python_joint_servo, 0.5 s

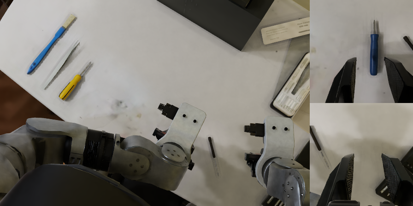R joints -32 -42 36 7 61 65 -13, 245 -163 57, 21 11 -97, 42 -91 -1, 32. L joints -31 11 -66 9 -85 12 75, 206 -11 47, 40 4 -91, 7 -100 -1, 33. Camera 111 -10 845, 16 9 -98, 50 -86 0
right.servo_j([-0.565, -0.728, 0.632, 0.124, 1.069, 1.132, -0.231])
right.gripper.move(0.032)
left.servo_j([-0.535, 0.186, -1.152, 0.155, -1.485, 0.208, 1.310])
left.gripper.move(0.033)

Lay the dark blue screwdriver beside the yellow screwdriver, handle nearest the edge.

right.servo_j([-0.569, -0.734, 0.623, 0.131, 1.070, 1.131, -0.231])
right.gripper.move(0.033)
left.servo_j([-0.530, 0.173, -1.165, 0.172, -1.475, 0.203, 1.292])
left.gripper.move(0.034)
